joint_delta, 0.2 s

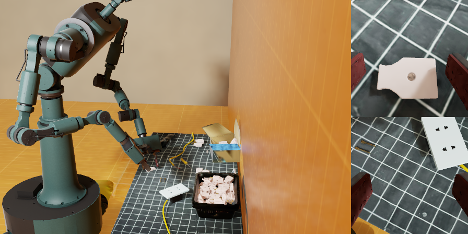R joints 128 -68 45 111 -7 -58 -152, 298 -285 149, 52 24 -82, 42 -91 0, 60. L joints -119 -104 147 -71 24 31 -1, 276 -46 22, 34 -59 -73, -87 -49 0, 60. Camera 579 -1773 910, -10 93 -34, 99 11 0

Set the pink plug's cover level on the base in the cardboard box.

R500500500500500500500499 L497501500505495496502499
